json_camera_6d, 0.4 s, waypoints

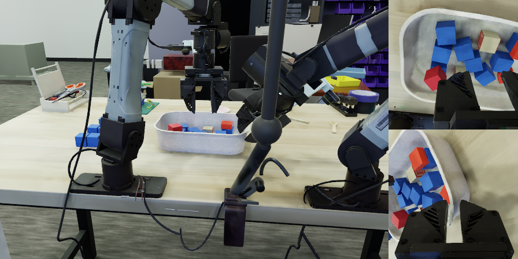R 132 13 786, -25 44 86, 61 76 -21, 17. L 25 -63 868, -1 94 34, 100 -1 4, 45. Camera 349, 0 -93 -36
{"right": {"position": [0.132, 0.013, 0.786], "rotation": [0.753, -0.472, 0.459, 0.609, 0.764, -0.213], "gripper": 0.017}, "left": {"position": [0.025, -0.063, 0.868], "rotation": [-0.039, -0.339, 0.940, 0.999, -0.008, 0.039], "gripper": 0.045}}

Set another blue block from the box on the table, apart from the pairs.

{"right": {"position": [0.132, 0.013, 0.786], "rotation": [0.752, -0.471, 0.461, 0.609, 0.764, -0.212], "gripper": 0.016}, "left": {"position": [0.072, -0.047, 0.849], "rotation": [0.164, -0.343, 0.925, 0.986, 0.059, -0.154], "gripper": 0.045}}
